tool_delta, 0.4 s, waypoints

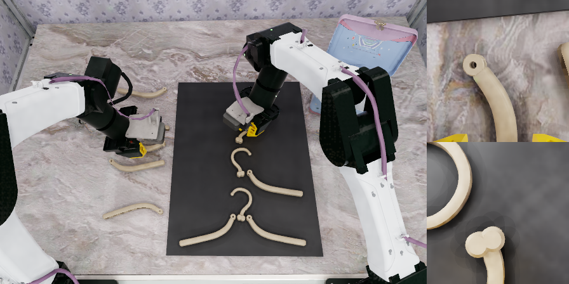R 66 687 374, -31 88 -36, -74 1 67, 20. L -184 672 330, 38 93 2, -8 5 -100, 31. Camera 704, -2 90 44, 100 2 0

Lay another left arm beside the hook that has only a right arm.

R514499454490496499501 L489509524491499497501
